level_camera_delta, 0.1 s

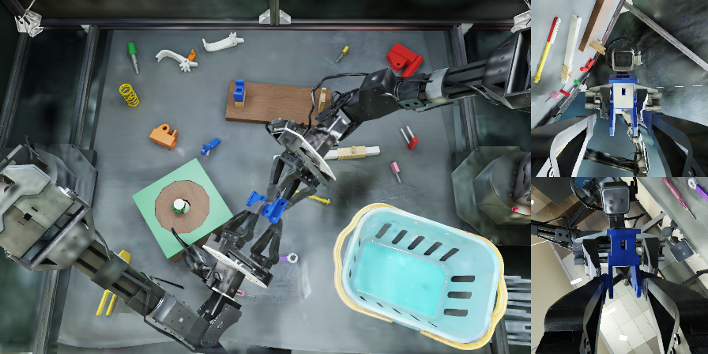R 6 706 192, -64 16 -75, 49 83 -25, 28. L -7 712 172, 45 3 89, -49 -83 27, 52. Camera 862, -2 95 32, 100 2 0

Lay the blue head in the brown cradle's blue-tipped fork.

R500500500500500500472 L500500500500500500495
